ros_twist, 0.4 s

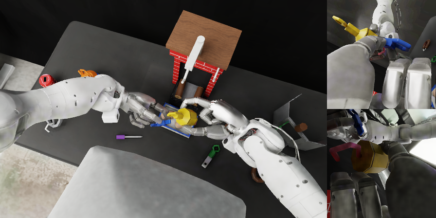R 389 -21 249, -33 89 -30, -93 -37 -8, 44, tips -50 -72 198, -49 -125 198, -22 -78 96, -3 -81 91, 17 -87 82. L 375 43 200, -54 -79 31, 30 -52 -80, 9, tips -37 93 189, -37 110 190, -17 82 97, 2 84 90, 22 86 82. Camera 197 -12 875, 30 9 -95, 28 -96 0

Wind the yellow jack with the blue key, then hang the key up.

right_twist: {linear: {x: 0.001, y: 0.001, z: 0.000}, angular: {x: 0.00, y: -0.01, z: -0.01}}
right_gripper: {position: 0.000}
right_thumb: {thumb_x: 0.000, thumb_y: 0.000, thumb_z: 0.000}
right_index: {index_x: 0.000, index_y: 0.000, index_z: 0.000}
right_middle: {middle_x: 0.000, middle_y: 0.000, middle_z: 0.000}
right_ring: {ring_x: 0.000, ring_y: 0.000, ring_z: 0.000}
right_little: {little_x: 0.000, little_y: 0.000, little_z: 0.000}
left_twist: {linear: {x: 0.010, y: -0.029, z: 0.023}, angular: {x: -0.01, y: 0.01, z: 0.00}}
left_gripper: {position: 0.000}
left_thumb: {thumb_x: 0.000, thumb_y: 0.000, thumb_z: 0.000}
left_index: {index_x: 0.000, index_y: 0.000, index_z: 0.000}
left_middle: {middle_x: 0.000, middle_y: 0.000, middle_z: 0.000}
left_ring: {ring_x: 0.000, ring_y: 0.000, ring_z: 0.000}
left_little: {little_x: 0.000, little_y: 0.000, little_z: 0.000}
